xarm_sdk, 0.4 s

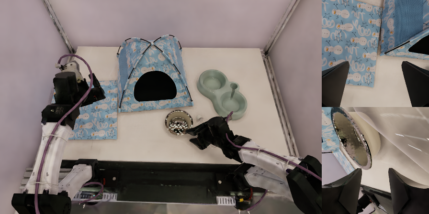R 193 -108 55, 57 45 -69, -54 -43 -73, 45. L 284 308 242, 83 6 -56, 22 -95 22, 89. Camera -181 8 945, 50 3 -87, 3 -100 -1
right.set_servo_cartesian([193.5, -107.5, 54.7, -133.4, -0.1, -51.7])
right.set_gripper_position(429)
left.set_servo_cartesian([284.1, 308.2, 242.0, 158.5, -53.0, 30.4])
left.set_gripper_position(850)

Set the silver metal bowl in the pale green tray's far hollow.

right.set_servo_cartesian([213.6, -92.8, 41.0, -140.0, 0.3, -52.5])
right.set_gripper_position(424)
